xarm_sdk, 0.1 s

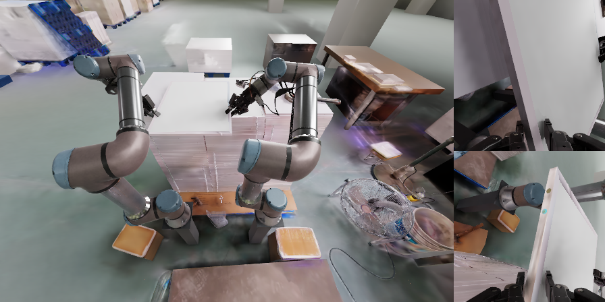R 349 -36 79, -23 76 -61, -20 57 79, 28. L 327 336 82, -23 -69 -69, -22 -66 72, 29. Camera -340 -4 567, 66 -2 -75, -2 -100 1
right.set_servo_cartesian([348.7, -35.9, 79.4, 127.3, 1.4, -162.2])
right.set_gripper_position(268)
left.set_servo_cartesian([326.9, 336.4, 81.9, 133.8, -0.2, -18.4])
left.set_gripper_position(277)

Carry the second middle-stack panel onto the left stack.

right.set_servo_cartesian([349.4, -10.0, 80.1, 127.3, 1.5, -162.2])
right.set_gripper_position(0)
left.set_servo_cartesian([327.6, 361.0, 82.8, 133.7, -0.4, -18.4])
left.set_gripper_position(0)
